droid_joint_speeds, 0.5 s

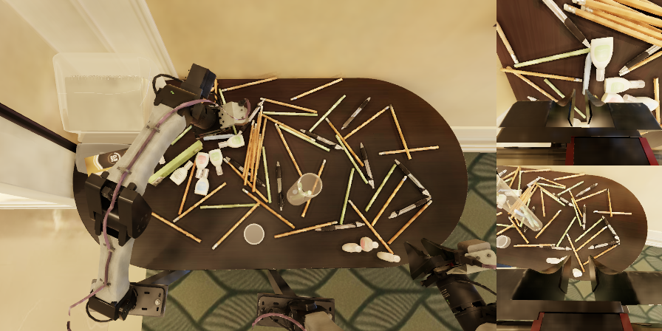R joints -76 95 74 -73 -64 -93, 202 -472 169, 87 24 -44, 27 -96 -1, 37. L joints -18 141 128 -62 16 58, 489 49 42, 14 -34 -93, -97 -22 -7, 20. Camera 195 -85 822, 24 2 -97, 8 -100 0

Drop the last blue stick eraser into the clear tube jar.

[0.00, 0.00, 0.00, 0.00, 0.00, 0.00, 0.57, 0.00, 0.01, -0.01, 0.07, -0.04, -0.08, 0.75]
